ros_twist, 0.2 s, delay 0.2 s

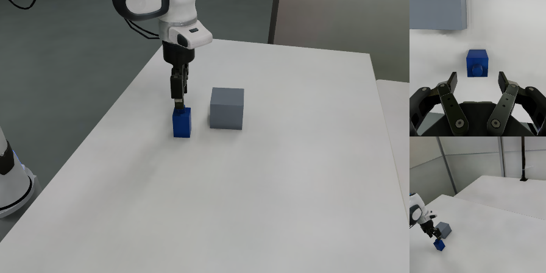R 447 230 109, 0 0 -100, 19 -98 0, 74. Camera 722 -545 617, -21 77 -61, 97 26 0

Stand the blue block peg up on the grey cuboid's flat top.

twist: {linear: {x: 0.002, y: 0.001, z: -0.032}, angular: {x: 0.00, y: 0.00, z: -0.01}}
gripper: {position: 0.068}
